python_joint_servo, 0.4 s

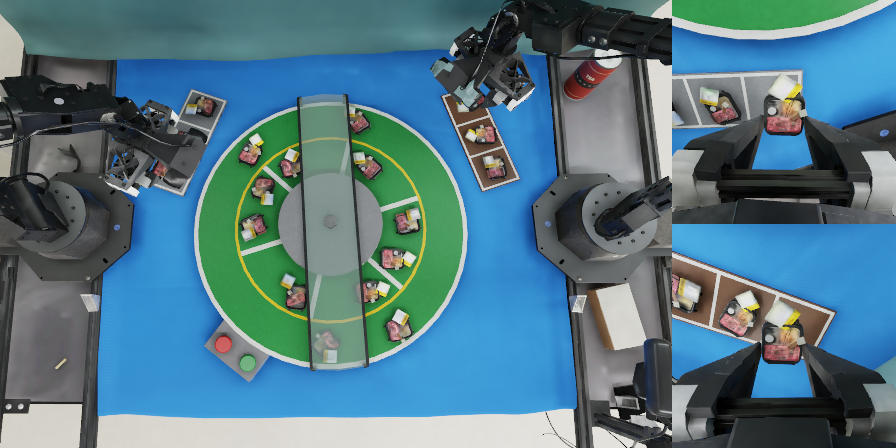R joints -53 3 32 2 55 -84, 242 -269 78, -3 -2 -100, 78 63 -4, 36. L joints 34 -20 56 -4 55 58, 99 306 81, -2 1 -100, -93 37 2, 36. Camera -174 -7 795, 23 0 -97, 0 -100 0
right.servo_j([-0.921, 0.053, 0.553, 0.028, 0.960, -1.465])
right.gripper.move(0.036)
left.servo_j([0.590, -0.348, 0.974, -0.068, 0.954, 1.017])
left.gripper.move(0.036)

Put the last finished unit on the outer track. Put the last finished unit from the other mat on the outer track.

right.servo_j([-0.921, 0.042, 0.547, 0.029, 0.961, -1.457])
right.gripper.move(0.000)
left.servo_j([0.591, -0.363, 0.968, -0.065, 0.955, 1.007])
left.gripper.move(0.000)
